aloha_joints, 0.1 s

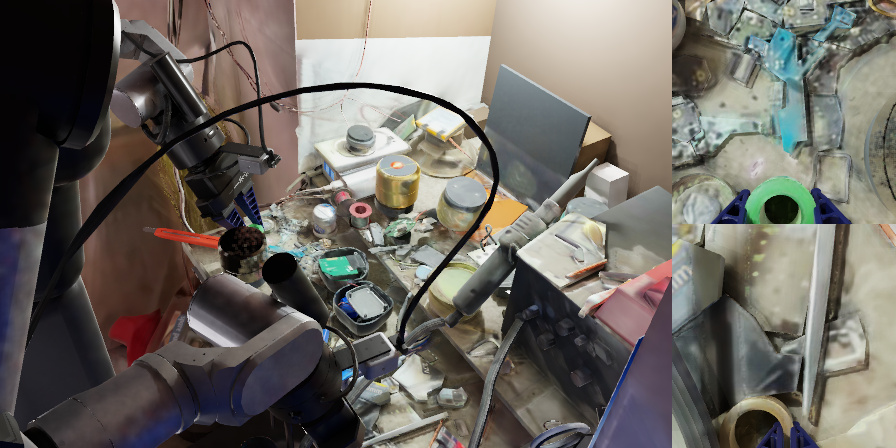R joints 17 -21 20 -114 -3 61 -67, 231 -232 16, 41 0 -91, 0 -100 0, 5. L joints -21 57 -63 -100 31 25 79, 287 159 22, 34 -44 -83, -79 -62 0, 29. Camera -5 -621 779, 37 65 -67, 87 -49 0
[-0.368, 0.996, -1.107, -1.754, 0.547, 0.431, 1.377, 0.28, 0.297, -0.372, 0.352, -1.993, -0.048, 1.073, -1.174, 0.05]

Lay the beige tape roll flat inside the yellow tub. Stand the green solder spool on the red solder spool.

[-0.366, 0.996, -1.106, -1.754, 0.543, 0.431, 1.374, 0.00, 0.297, -0.373, 0.352, -1.992, -0.050, 1.071, -1.173, 0.00]
